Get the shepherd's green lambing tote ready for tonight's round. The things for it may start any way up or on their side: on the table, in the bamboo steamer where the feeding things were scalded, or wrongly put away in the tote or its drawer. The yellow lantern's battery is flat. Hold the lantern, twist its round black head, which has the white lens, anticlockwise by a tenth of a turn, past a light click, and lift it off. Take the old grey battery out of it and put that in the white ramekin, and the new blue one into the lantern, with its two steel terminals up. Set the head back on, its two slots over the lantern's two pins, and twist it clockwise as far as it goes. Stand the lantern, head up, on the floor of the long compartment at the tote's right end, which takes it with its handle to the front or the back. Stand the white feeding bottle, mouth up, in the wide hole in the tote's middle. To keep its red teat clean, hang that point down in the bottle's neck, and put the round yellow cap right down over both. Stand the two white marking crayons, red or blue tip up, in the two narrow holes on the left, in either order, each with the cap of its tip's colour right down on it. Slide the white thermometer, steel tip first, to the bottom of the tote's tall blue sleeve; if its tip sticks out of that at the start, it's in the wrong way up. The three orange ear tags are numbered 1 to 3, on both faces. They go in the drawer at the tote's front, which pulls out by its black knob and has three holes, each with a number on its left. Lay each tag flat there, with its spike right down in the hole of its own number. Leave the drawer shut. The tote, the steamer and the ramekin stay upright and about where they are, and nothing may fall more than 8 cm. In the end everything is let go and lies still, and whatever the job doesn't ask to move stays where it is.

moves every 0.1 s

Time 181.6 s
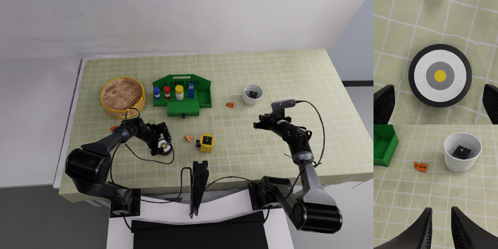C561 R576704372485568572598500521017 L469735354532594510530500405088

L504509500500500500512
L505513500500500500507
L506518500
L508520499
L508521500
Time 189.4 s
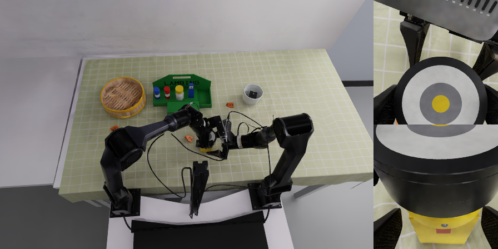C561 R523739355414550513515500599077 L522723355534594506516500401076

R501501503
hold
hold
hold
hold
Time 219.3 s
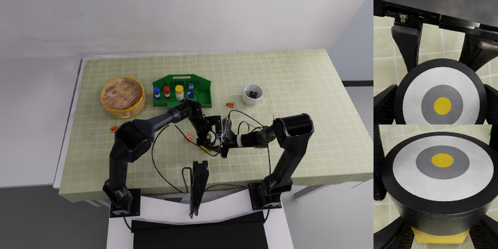C561 R523739357415550516518499598050 L523729357535593486491488401078

R499499498 L503500500501523500490
R499499498 L503500499501523500490
R498500497 L500500500500500500490
R498500497 L500500500500500500490
R498500497
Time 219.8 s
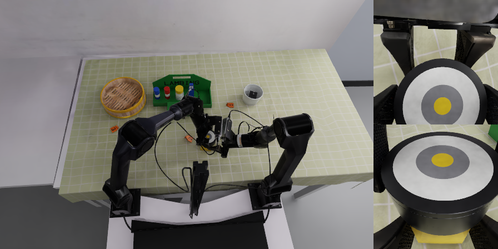C561 R523739358415550516518500598050 L523729357533593481479488403078

R498500497
R498500497
R498500497 L500500501500491500490
R498500497 L499500502500483500490
R498499497 L499500502499483500490
R499499498 L499500503498486500490
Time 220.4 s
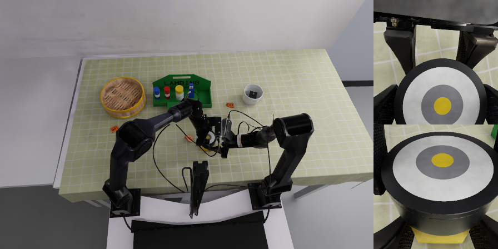C561 R523739357415550515517499599050 L523729356534593485485489402078

L500500504498490500490
L500500504499492500490
L500500503499493500490
L500500503499494500490
L500500503499495500490
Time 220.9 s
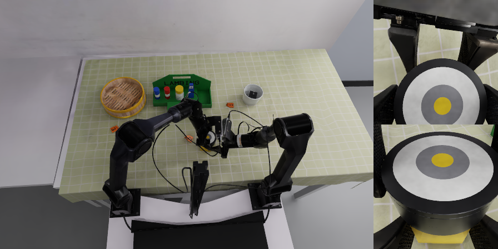C561 R523739357415550515517500599050 L523729356535593485490488401078

L500500503499496500490
L500500503499496500490
L500500503499496500514
L500499503499496500500
L500499503500496500500
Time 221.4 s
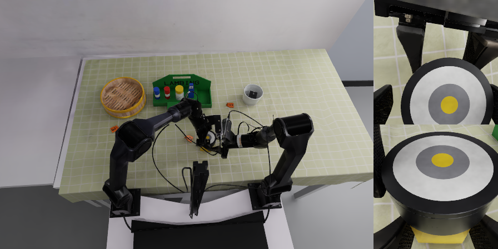C561 R523739357415550515517499599050 L522729357535593486493488401090

L500499500500499500490
L501499499500500500489
L501499500500500499493
L501499503
L501499503
L501499503
L501499503
L501499503
L501499503
L501499503
L501499503
L501499503
L501499503
L501499503
L501498503502498499504
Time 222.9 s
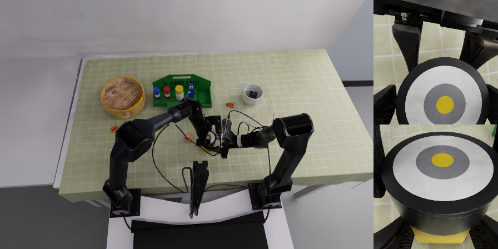C561 R523739357415550515516499599050 L522729356534593485494487401083

L500498503503495500500
L500496502506489500500
L500494500508485501500
L501493499509484501500
L502492498509484501500
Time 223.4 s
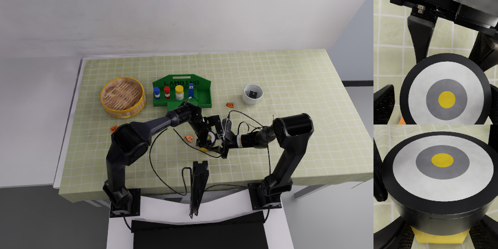C561 R523739357415550515516499599050 L521728357533594498511494401086

L502493498506488500500
L503494498505492500500
L502496497503497500500
L502496497
L502497497
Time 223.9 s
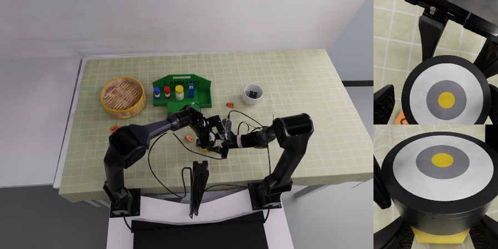C561 R523739356415550514516499599050 L522728358532595506522499402086

L502496497
L502497497
L502497497
L501497497
L501498497
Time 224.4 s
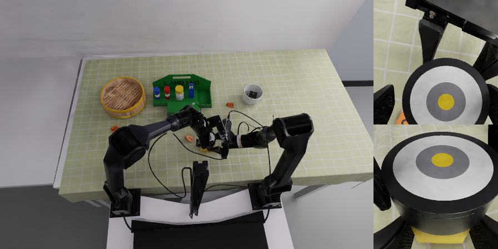C561 R523739356415550514516500599050 L522727358533594507521500402086

L500500497
L499500498
L499501498
L499501498
L499501498
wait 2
L499501496499500500460
L498501493499500500460
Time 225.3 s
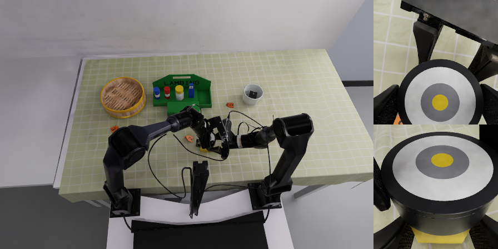C561 R523739356415550514516501599050 L523727356533594507520500402076

L497501497500499500460
L498501498500500501460
L498501499499505501460
L497502500499510501490
L497502500500517502490
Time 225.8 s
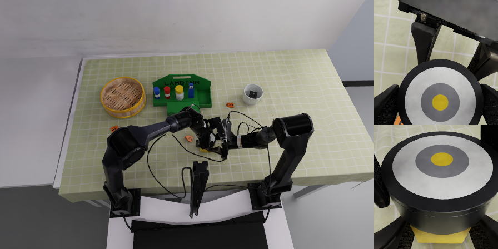C561 R523739356414550514516500599050 L522726356534594506515500401076

L498502499499520502490
L498502500499522502490
R501501501 L498502500499522502490
L498502500499522501490
L498502499499522501490
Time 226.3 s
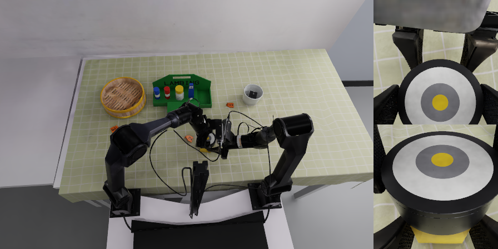C561 R523739356414550514516500599050 L522726355534594496488501401076

L498502500499522501490
L498502498500525502490
R499501498501498499490 L500500500500500500490
R498501496502496499490 L500500500500500500490
R498501495503495499490 L499501499
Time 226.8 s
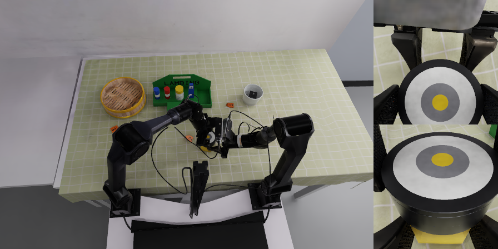C561 R523739357415550516519502598050 L523726357535594493484499401076

R499501497502497499490
R499501497502497499490
R499501498502497499490 L499500499500503500514
R499501498502497499490 L500500499500503500513
R499501498 L499501499500503500511
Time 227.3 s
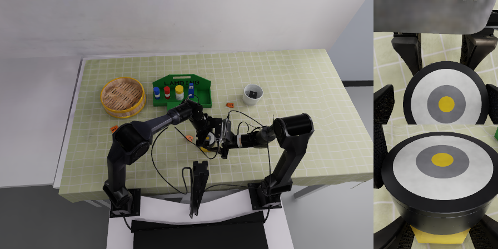C561 R523739356415550514514497599050 L523726356535594493481499402087

R500500500497502500490 L499501500
R501501501496504501490
R501501501496503501490
R501500501497503501490 L497493502
R501500502497503501490 L494486502
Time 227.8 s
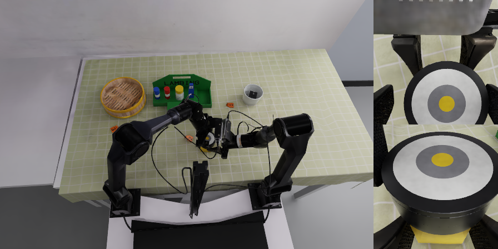C561 R523739356415550513514498599050 L522726356534594492480499402088

R501500501498502500490 L488470502
L483456503
R501493502 L467450509501489496500
R501486502 L452453511500479493500
R501467508502504501490 L436466510500468489500
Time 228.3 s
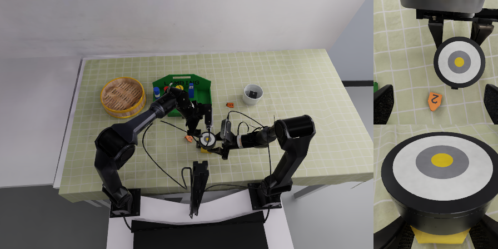C561 R523738354416553512513499599050 L510707363541591502494505400088

R501449516505507503490 L429476509500461485500
R507432538515516507490 L428486507501457483500
R514424557524523509490 L428490507503455481500
R523419568530529511490 L426496508504455483500
R531415573532534512490 L424501510504455485500
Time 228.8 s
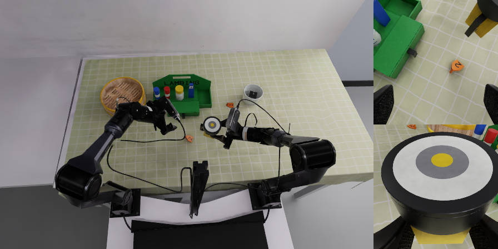C561 R527718367419543540534480592050 L478700367548579537553507416088

R527414575530534515490 L423505512504457488500
R522414577528533517490 L421507513504458490500
R516421575523532518490 L421508508504459492500
R513427572519531519490 L421509502504459492500
R512442565513531518490 L432509496504463493500
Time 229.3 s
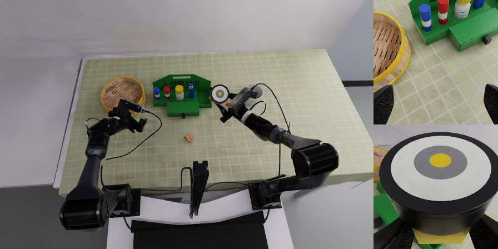C561 R532696393439516578571466562050 L444701371524571567592505461088

R513452559509531517490 L442509492504468494500
R512464549504530516490 L461508492502477495500
R510473543500529515490 L475507493501485496500
R504485533495527514490 L489506496500492496500
R499495526491525513490 L498506497500496497500
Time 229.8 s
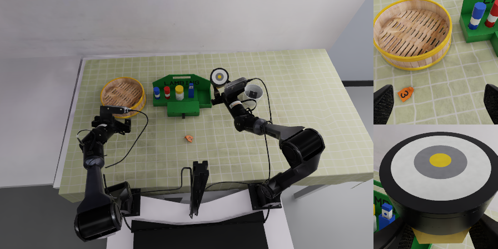C561 R532695409470517594592479533050 L429702369507567574599503487088

R491508520486523513490 L503506498
R485519518483521512490 L504505498
R479534524481520511490 L504505498
R475545530480519510490 L504506498
R478546529483516509490 L504505498
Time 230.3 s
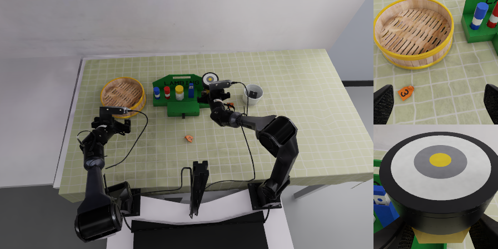C561 R524716415492544590599493512050 L429703369507567574599503489088

R481542524487513508490 L503503499
R489524516495508507490 L502501500
R494509512501505506490
R497492510504503505490
R497482511506502505490
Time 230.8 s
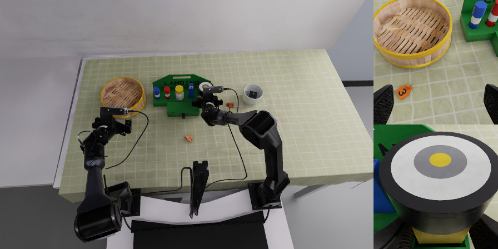C561 R521732417499555584600495505050 L429703369507567574599502488088

R497477511506502504490
R497476511506502504490
R498476510506502504490
R498476510506502505490
R499479509505502504490
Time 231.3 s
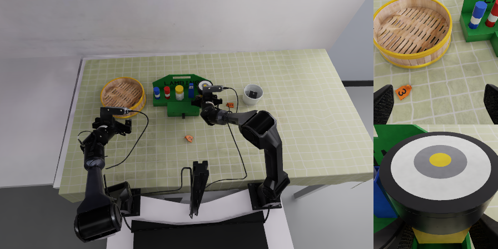C561 R520730419498553585600497504050 L429703369507567574599502489088

R500483507504501503490
R501488504503501502490
R501495502
hold
hold
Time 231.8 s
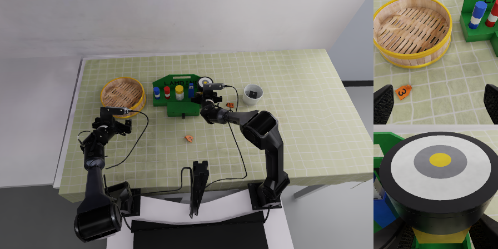C561 R520727420498550586600499503050 L429703369507567574599502489088

hold
R501504500
R501507500
R502512500
R503516500500500499490
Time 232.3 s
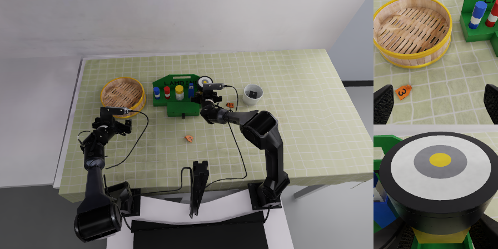C561 R519727420497549587600500504050 L429703369507567574599502489088

R504522499
R504525499
R503526499
R503525499
R504522498
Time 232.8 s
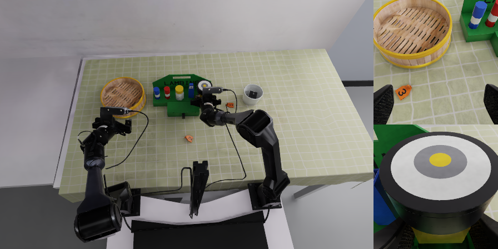C561 R519734421496549587600500504050 L429703369507567574599502489088

R505520498
R505514498
R505510499
R505507499
R505506499
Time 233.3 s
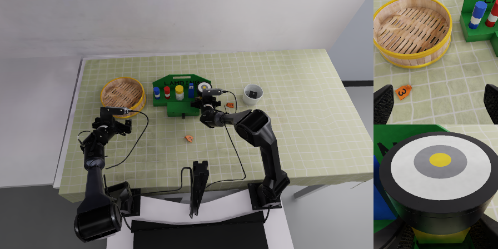C561 R519736420496549587600500504050 L429703369507567574599502489088

R505507499
R505507498
R504506498
R503504499
R501502500
hold
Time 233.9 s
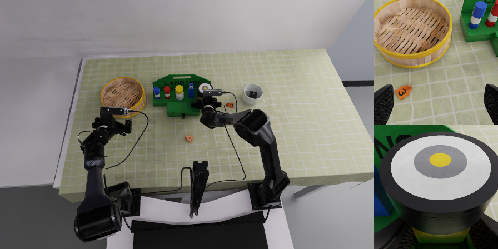C561 R520738420498550587600499503050 L429703369507567574599502489088

hold
hold
R500500500500501501514
R500500500500501501510
R500500500500500500509
R498505497
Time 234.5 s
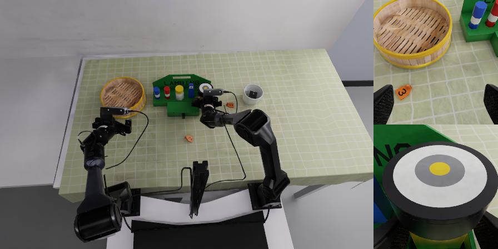C561 R521736421499547588600499502059 L429703369507567574599502489088

R497506497
R498506497
R498501490
R497495482
R495485467499498502500
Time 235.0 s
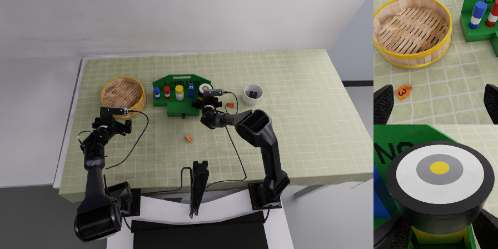C561 R520735418497548588600499503059 L429703369507567574599502489088

R492477454499497503500
R472469450497489512500
R452465452495481520500
R434469455490475524500
R423475456487470524500
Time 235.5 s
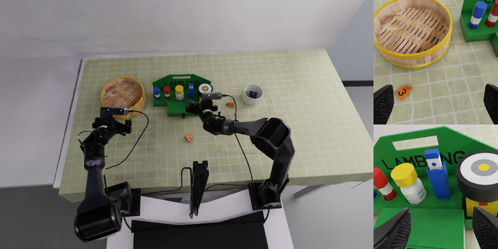C561 R505719401470548582595522522059 L429703369507567574599502489088

R417492456480469519500
R413504458475469515500
R425519457470471507500
R453522468477481499500
R464530466475483492500
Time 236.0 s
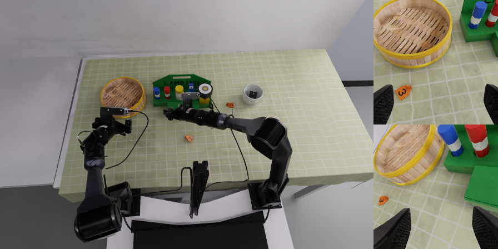C561 R477719386436560548577547543059 L429703369507567574599502489088

R483535473474492482500
R498541477471497472500
R528541494477510463500
R548536508483520458500
R558527521492528461500
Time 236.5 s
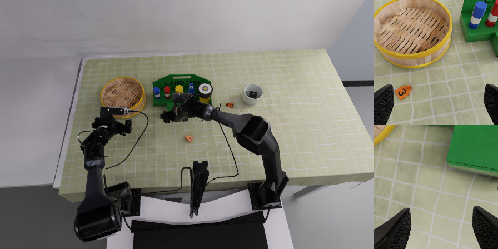C561 R481729384468590529593525525059 L429703369507567574599502489088

R560520529499531464500
R542526524501521476500
R525534518501512487500
R511538511499504494500
R505537510499502497500
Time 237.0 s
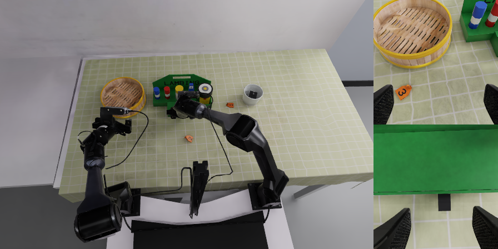C561 R492738393497594535600501504059 L429703369507567574599502489088

R504529507
R504523504
R504515501
R504511500
R505510499
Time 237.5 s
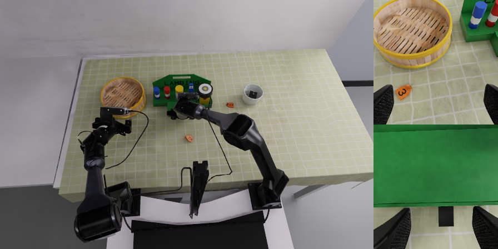C561 R492743395497593536600501504059 L429703369507567574599502489088

R505509498498500498500
R505509498498500498500
R505509498498500498500
R504508498
R502506498
R501503499
hold
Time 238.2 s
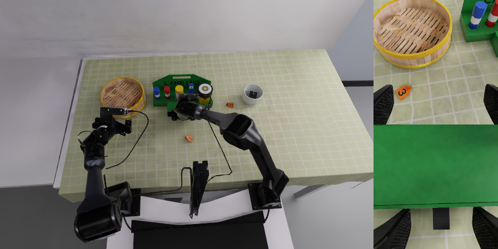C561 R494745395499594535600500503059 L429703369507567574599502489088

hold
hold
R500499498500500500460
R499499497500500500460
R499499497500500500460
R498498498500500500473
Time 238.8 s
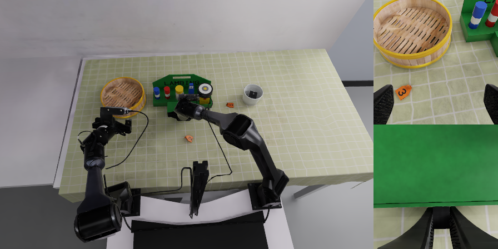C561 R494745394499594534600500504014 L429703369507567574599502489088

R498498494500500500486
R498498489500500500486
R498498482500500500486
R499498477
R499498474
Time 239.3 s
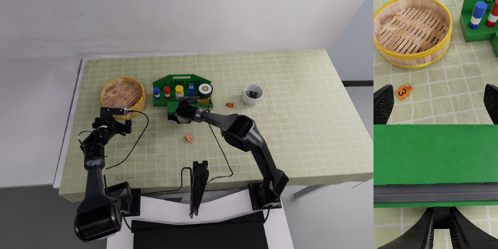C561 R494745391499594534600500504014 L429703369507567574599502489088

R499498473
R499498476
R499498479
R499498484
R499498487
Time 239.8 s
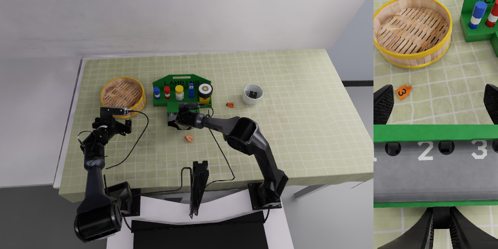C561 R494745382499594534600500504014 L429703369507567574599502489088

R499498492
R499498495
R499498497
R499498497
R499498497
R499498497
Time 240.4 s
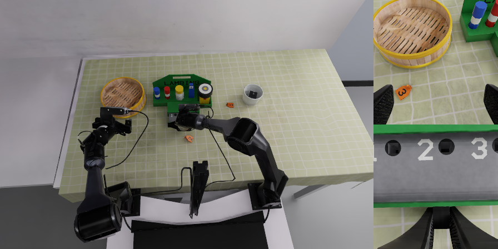C561 R494745381499594534600500504014 L429703369507567574599502489088

R498498498
R498498499
R499498500
R499498500
R499498500
R499498500
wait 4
R499499500500500500540
R499499500500500500540
R499499500500500500534
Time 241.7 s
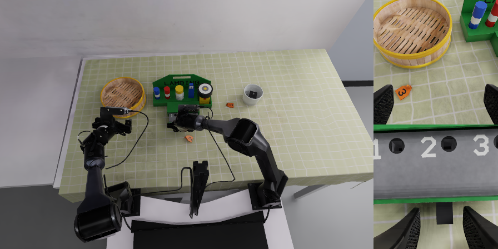C561 R493745380499594535600500503041 L429703369507567574599502489088

R502501503500499500514
R503501503
R502501502
R502502502
R502502501
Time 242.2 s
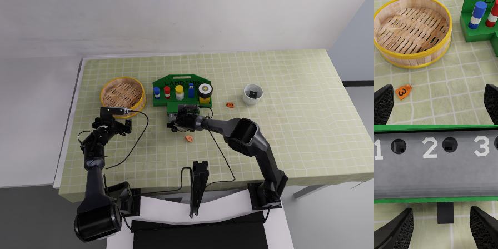C561 R493744380499594535600500504055 L429703369507567574599502489088

R502494499
R502485495
R509467499503495501500
R515452503507491502500
R528452512515480504500
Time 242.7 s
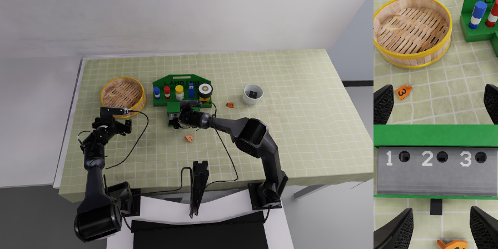C561 R497733380494592539599502511055 L429703369507567574599502489088

R538457520522471504500
R538471516526463504500
R533480507527458504500
R517499493523455504500
R504515484519454504500
